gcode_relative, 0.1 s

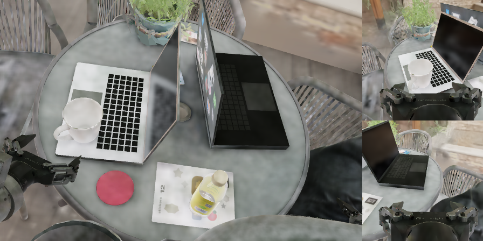R 310 -336 179, 80 23 -55, 29 -96 1, 102. L 312 330 181, 80 -24 -54, -29 -96 -1, 102. Camera -48 194 857, 57 -13 -81, 7 -97 21

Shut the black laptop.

T1 G91 G1 X-1.1 Y13.2 Z-1.6 A0.0 B0.0 C2.7 S101.8
T2 G91 G1 X7.4 Y-8.1 Z5.4 A0.4 B0.6 C-2.2 S92.3
